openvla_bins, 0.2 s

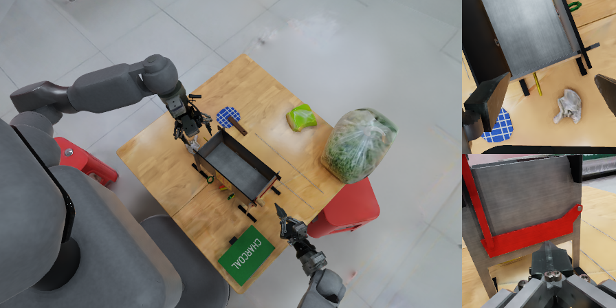R 159 180 999, -45 -74 49, 89 -42 18, 0. L -107 -50 987, 29 56 78, -89 45 2, 80. Camera 1111, 0 -38 -93

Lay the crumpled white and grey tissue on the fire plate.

128 128 128 128 128 128 0 118 123 152 127 120 135 236
